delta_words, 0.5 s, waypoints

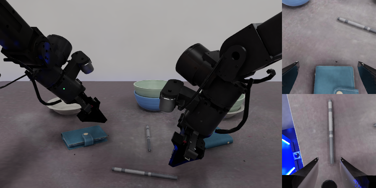R 67 296 504, -43 88 19, 28 -7 96, 31. L -116 284 709, 57 72 41, 49 11 -87, 87. Camera 353, 0 32 95, 100 0 0

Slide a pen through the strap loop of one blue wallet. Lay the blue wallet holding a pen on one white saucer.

R right 0 close 1 L left 42 down 10 near 39 tipnear 1 ccw 1 open 2
